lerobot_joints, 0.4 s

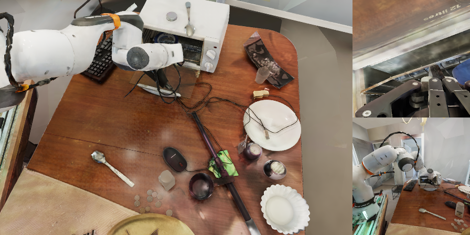R joints -12 64 42 -87 22 175 -63, 767 328 79, 42 62 -66, -69 69 21, 0. Camera 711 -364 836, 3 45 -89, 100 -7 0
{"j1.pos": -11.8, "j2.pos": 63.5, "j3.pos": 42.4, "j4.pos": -87.1, "j5.pos": 22.4, "j6.pos": 175.1, "j7.pos": -63.0, "grip.pos": 0}

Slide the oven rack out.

{"j1.pos": -20.4, "j2.pos": 60.8, "j3.pos": 45.2, "j4.pos": -96.5, "j5.pos": 22.0, "j6.pos": 177.3, "j7.pos": -66.8, "grip.pos": 0}
